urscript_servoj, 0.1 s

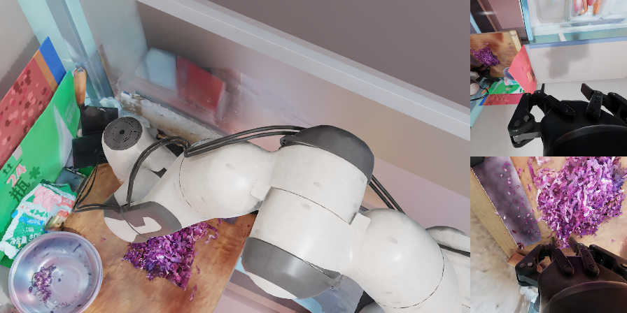R joints 13 31 -16 -120 14 149 8, 578 -282 14, 0 -1 -100, 37 93 -1, 41. L joints 3 -64 7 -161 4 127 6, 350 306 399, 50 2 -87, 2 100 3, 88. Camera 204 31 1250, 19 -37 -91, -89 -46 0
servoj([0.2337, 0.5406, -0.2747, -2.0934, 0.2428, 2.6046, 0.1421]) # right
rq_move(136) # right
servoj([0.0484, -1.1158, 0.1211, -2.8110, 0.0695, 2.2231, 0.1067]) # left
rq_move(0) # left

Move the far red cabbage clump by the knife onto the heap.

servoj([0.2232, 0.5495, -0.2675, -2.0835, 0.2457, 2.6060, 0.1155]) # right
rq_move(137) # right
